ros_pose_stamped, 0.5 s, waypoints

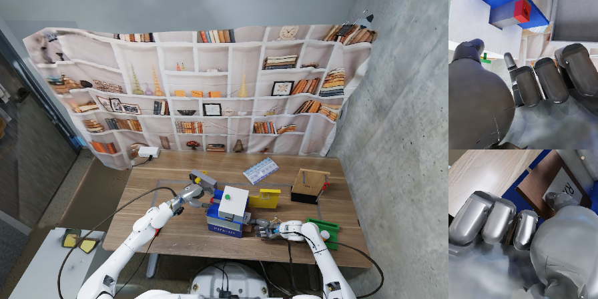R 452 -86 111, 8 98 -15, 1 15 99, 6, tips -47 -149 233, -47 -162 232, -21 -135 138, -1 -137 134, 13 -143 127. L 494 109 285, 1 -69 -72, 99 -12 12, 34, tips -65 144 218, -65 187 218, -33 154 123, -15 157 118, 1 164 112. Camera -62 9 1343, 64 3 -77, 4 -100 -1
right_pose: {position: {x: 0.4524, y: -0.0860, z: 0.1110}, orientation: {x: 0.032, y: 0.758, z: 0.651, w: 0.028}}
right_gripper: {position: 0.0059}
right_thumb: {thumb_x: -0.0472, thumb_y: -0.1487, thumb_z: 0.2328}
right_index: {index_x: -0.0467, index_y: -0.1622, index_z: 0.2317}
right_middle: {middle_x: -0.0207, middle_y: -0.1350, middle_z: 0.1382}
right_ring: {ring_x: -0.0007, ring_y: -0.1367, ring_z: 0.1338}
right_little: {little_x: 0.0134, little_y: -0.1428, little_z: 0.1271}
left_pose: {position: {x: 0.4936, y: 0.1090, z: 0.2846}, orientation: {x: 0.708, y: 0.600, z: -0.239, w: 0.286}}
left_gripper: {position: 0.0337}
left_thumb: {thumb_x: -0.0649, thumb_y: 0.1438, thumb_z: 0.2185}
left_index: {index_x: -0.0645, index_y: 0.1867, index_z: 0.2183}
left_middle: {middle_x: -0.0327, middle_y: 0.1540, middle_z: 0.1234}
left_ring: {ring_x: -0.0146, ring_y: 0.1573, ring_z: 0.1177}
left_little: {little_x: 0.0011, little_y: 0.1638, little_z: 0.1124}

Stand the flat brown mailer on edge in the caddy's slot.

right_pose: {position: {x: 0.4299, y: -0.2689, z: 0.1398}, orientation: {x: -0.164, y: 0.850, z: 0.501, w: 0.026}}
right_gripper: {position: 0.0000}
right_thumb: {thumb_x: -0.0473, thumb_y: -0.1484, thumb_z: 0.2328}
right_index: {index_x: -0.0466, index_y: -0.1619, index_z: 0.2316}
left_pose: {position: {x: 0.4935, y: 0.1089, z: 0.2847}, orientation: {x: 0.707, y: 0.600, z: -0.239, w: 0.287}}
left_gripper: {position: 0.0356}
left_thumb: {thumb_x: -0.0648, thumb_y: 0.1440, thumb_z: 0.2184}
left_index: {index_x: -0.0644, index_y: 0.1864, index_z: 0.2182}
